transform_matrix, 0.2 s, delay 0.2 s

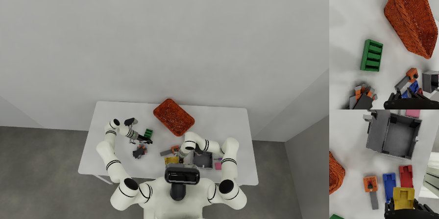R 239 -26 134, -2 13 -99, -99 -13 0, 49. L 365 172 107, -6 -62 -78, -7 -78 63, 20. Camera -90 48 1405, 48 1 -87, 0 -100 -1
right matrix: 0.129 -0.991 -0.017 0.239 -0.983 -0.130 0.131 -0.026 -0.133 0.000 -0.991 0.134; gripper: 0.049
left matrix: 0.996 -0.067 -0.060 0.365 -0.090 -0.777 -0.623 0.172 -0.005 0.626 -0.780 0.107; gripper: 0.020

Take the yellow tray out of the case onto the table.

right matrix: 0.256 -0.966 -0.036 0.225 -0.957 -0.258 0.135 0.081 -0.140 0.000 -0.990 0.126; gripper: 0.038
left matrix: 0.996 -0.068 -0.060 0.365 -0.090 -0.777 -0.623 0.173 -0.004 0.626 -0.780 0.107
